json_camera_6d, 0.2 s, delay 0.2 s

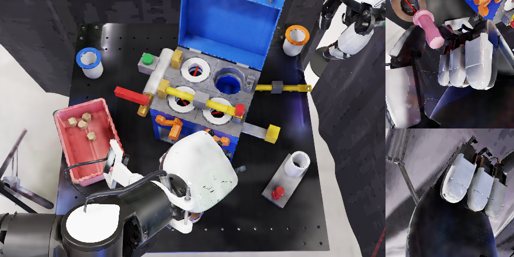R 250 -167 718, -66 31 69, 1 92 -40, 42, tips 31 104 73, 33 37 79, 25 75 6, 39 75 -6, 52 74 -22. L 0 97 603, 12 47 88, 66 -70 28, 18, tips 23 -89 67, 22 -44 70, 23 -72 9, 39 -70 -3, 56 -67 -12. Camera 721, 1 -40 -92
{"right": {"position": [0.250, -0.167, 0.718], "rotation": [0.755, 0.257, 0.604, 0.009, 0.916, -0.401], "gripper": 0.042, "thumb": [0.031, 0.104, 0.073], "index": [0.033, 0.037, 0.079], "middle": [0.025, 0.075, 0.006], "ring": [0.039, 0.075, -0.006], "little": [0.052, 0.074, -0.022]}, "left": {"position": [0.000, 0.097, 0.603], "rotation": [-0.742, -0.542, 0.393, 0.659, -0.698, 0.281], "gripper": 0.018, "thumb": [0.023, -0.089, 0.067], "index": [0.022, -0.044, 0.070], "middle": [0.023, -0.072, 0.009], "ring": [0.039, -0.070, -0.003], "little": [0.056, -0.067, -0.012]}}

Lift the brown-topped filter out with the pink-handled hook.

{"right": {"position": [0.250, -0.167, 0.718], "rotation": [0.754, 0.257, 0.604, 0.009, 0.916, -0.401], "gripper": 0.046, "thumb": [0.031, 0.104, 0.073], "index": [0.033, 0.037, 0.079], "middle": [0.025, 0.075, 0.006], "ring": [0.039, 0.075, -0.006], "little": [0.052, 0.074, -0.022]}, "left": {"position": [-0.011, 0.100, 0.607], "rotation": [-0.747, -0.535, 0.394, 0.653, -0.701, 0.288], "gripper": 0.000, "thumb": [0.023, -0.090, 0.067], "index": [0.022, -0.043, 0.070], "middle": [0.023, -0.072, 0.009], "ring": [0.039, -0.070, -0.003], "little": [0.056, -0.067, -0.012]}}
